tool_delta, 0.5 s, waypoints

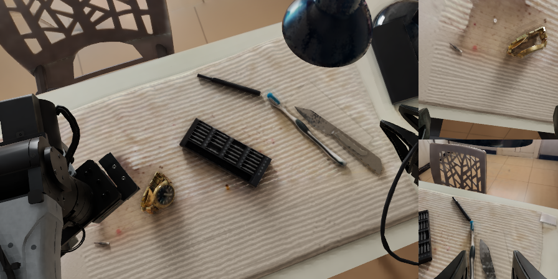R 279 624 242, -59 33 73, 78 1 63, 37. L -158 644 108, 12 99 4, 75 -12 65, 98. Camera 824, 0 95 32, 100 0 0

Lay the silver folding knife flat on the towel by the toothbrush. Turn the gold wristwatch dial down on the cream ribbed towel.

R373510539513448491499 L509561601497460468500
